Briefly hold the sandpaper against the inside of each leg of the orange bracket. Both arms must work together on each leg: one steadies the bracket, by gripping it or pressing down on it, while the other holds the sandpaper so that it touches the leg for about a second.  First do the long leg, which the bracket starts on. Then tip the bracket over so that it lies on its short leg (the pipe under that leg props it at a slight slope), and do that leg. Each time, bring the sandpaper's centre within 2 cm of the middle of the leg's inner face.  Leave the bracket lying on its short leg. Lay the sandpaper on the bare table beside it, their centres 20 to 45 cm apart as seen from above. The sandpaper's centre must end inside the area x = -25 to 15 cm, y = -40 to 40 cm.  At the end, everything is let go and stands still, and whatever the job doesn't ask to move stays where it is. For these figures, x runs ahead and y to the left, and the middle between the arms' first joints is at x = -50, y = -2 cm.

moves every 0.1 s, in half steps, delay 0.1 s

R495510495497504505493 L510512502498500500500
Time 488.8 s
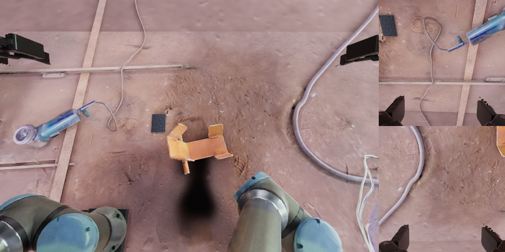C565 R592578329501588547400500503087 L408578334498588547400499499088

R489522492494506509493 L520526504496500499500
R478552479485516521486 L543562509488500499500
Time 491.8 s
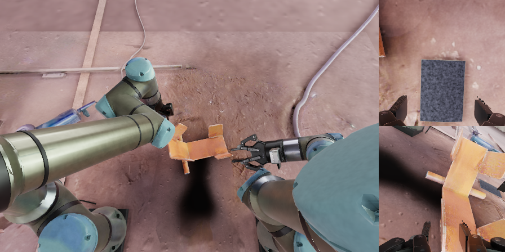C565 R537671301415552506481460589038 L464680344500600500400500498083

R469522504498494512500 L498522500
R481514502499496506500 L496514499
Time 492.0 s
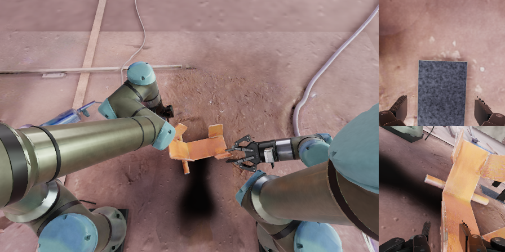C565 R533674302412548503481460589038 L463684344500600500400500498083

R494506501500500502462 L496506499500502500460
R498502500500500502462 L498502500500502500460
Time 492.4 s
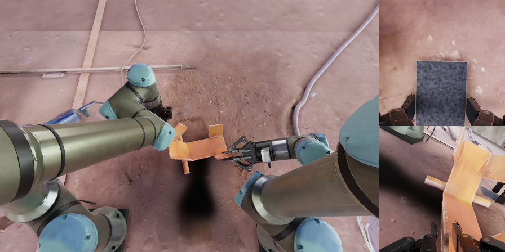C565 R531675302411546502481460589013 L463685344500600500400500499063

R502500502500500500494 L498500500500500500474
R502500502500500500493 L500500500500500500474
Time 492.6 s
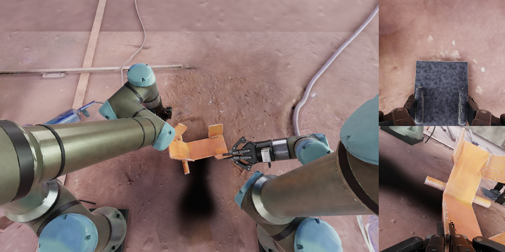C565 R531675302411546502481460590006 L463685344500600500400500499061

R502500502500500500493 L500500500500500500474
hold
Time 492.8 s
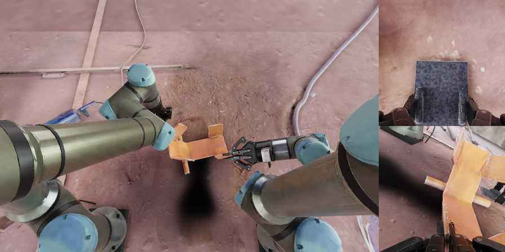C565 R531675302411546502481460590006 L463685344500600500400500499061

hold
hold
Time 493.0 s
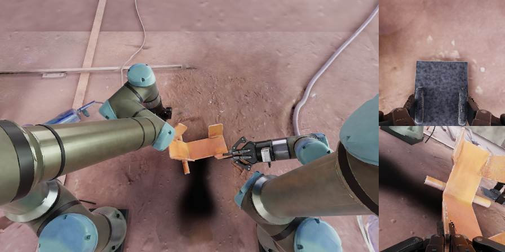C565 R531675302411546502481460590006 L463685344500600500400500499061

hold
L500486500
L500470500
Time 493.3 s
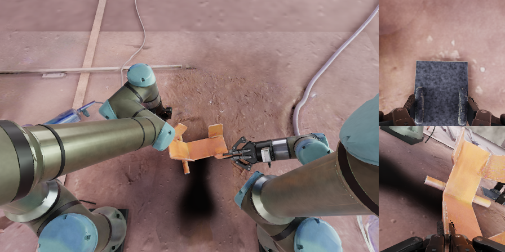C565 R531675302411546502481460590006 L463685344500600500400500499061

L502458500
L502456502
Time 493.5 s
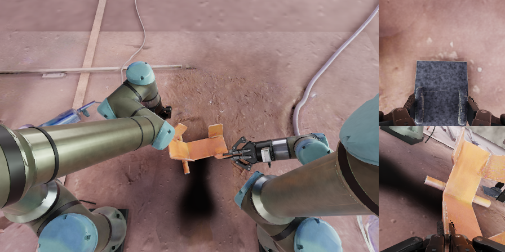C565 R531675302411546502481460590006 L463682344499600500400499499061

L502472502
L502486502
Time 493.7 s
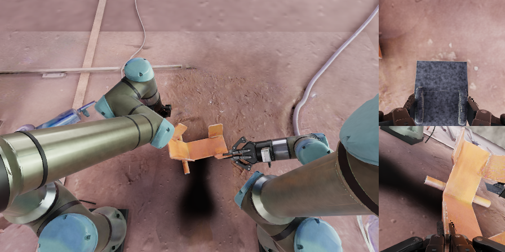C565 R531675302411546502481460590006 L463678344499600500400499499061

hold
hold
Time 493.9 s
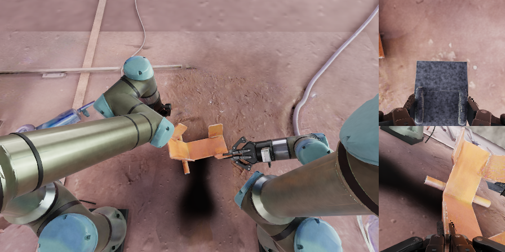C565 R531675302411546502481460590006 L463677344499600500400499499061

L504482499
L507464497500504498490
L516420491500512498490
